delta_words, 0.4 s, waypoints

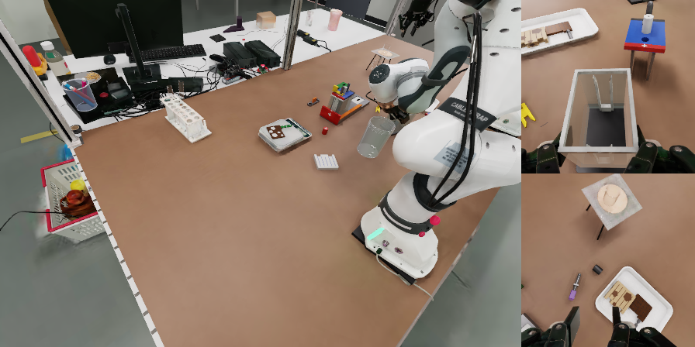R 719 362 1242, 22 93 28, 97 -23 -1, 39. L 660 597 909, 67 67 33, 43 1 -90, 67. Camera 672, 6 75 66, 100 -8 0

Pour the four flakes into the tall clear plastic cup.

R right 0 tipaway 0 open 1 L left 10 down 4 away 1 tipnear 1 ccw 2 close 40
